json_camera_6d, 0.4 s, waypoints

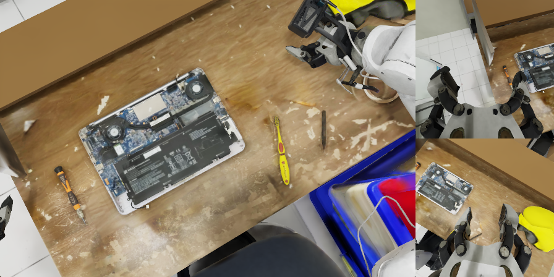R 175 -199 922, -62 -30 72, 51 -85 8, 63. L -445 128 915, -21 -70 68, 97 -24 6, 120. Camera 1142, 0 -19 -98
{"right": {"position": [0.175, -0.199, 0.922], "rotation": [-0.592, -0.423, -0.686, 0.515, -0.853, 0.082], "gripper": 0.063}, "left": {"position": [-0.445, 0.128, 0.915], "rotation": [-0.120, -0.674, -0.729, 0.970, -0.237, 0.058], "gripper": 0.120}}

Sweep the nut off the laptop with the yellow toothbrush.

{"right": {"position": [0.187, -0.075, 1.024], "rotation": [-0.640, -0.559, -0.527, 0.575, -0.804, 0.154], "gripper": 0.042}, "left": {"position": [-0.445, 0.128, 0.915], "rotation": [-0.120, -0.674, -0.729, 0.970, -0.237, 0.058], "gripper": 0.120}}
